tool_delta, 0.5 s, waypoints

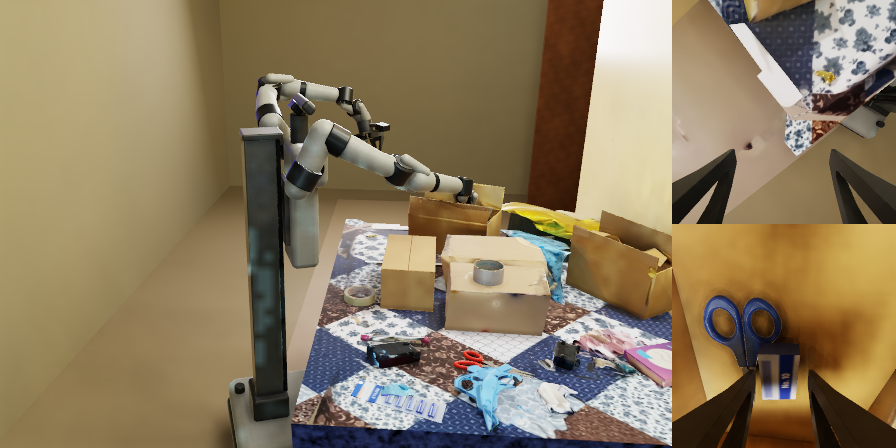R 452 850 2125, -1 100 -2, 38 2 92, 40. L 139 596 2405, 25 94 -24, -71 1 -70, 70. Base. Camera 878, 0 34 94, 100 0 0

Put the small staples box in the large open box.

R502505496498500499502 L500500500500500500501 B500500500
